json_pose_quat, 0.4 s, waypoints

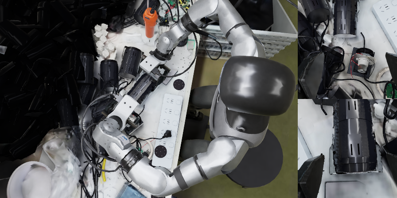R 275 -92 70, 22 63 -75, 91 -41 -8, 79. L 305 69 167, -13 -58 -81, -93 35 -10, 79. Camera 190 208 1061, 6 -22 -97, -96 -27 0
{"right": {"position": [0.275, -0.092, 0.070], "rotation": [0.221, -0.792, -0.497, -0.276], "gripper": 0.079}, "left": {"position": [0.305, 0.069, 0.167], "rotation": [0.227, 0.527, -0.791, 0.214], "gripper": 0.079}}

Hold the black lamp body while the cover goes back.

{"right": {"position": [0.276, -0.089, 0.096], "rotation": [0.223, -0.793, -0.493, -0.280], "gripper": 0.080}, "left": {"position": [0.306, 0.069, 0.167], "rotation": [0.226, 0.528, -0.790, 0.214], "gripper": 0.080}}
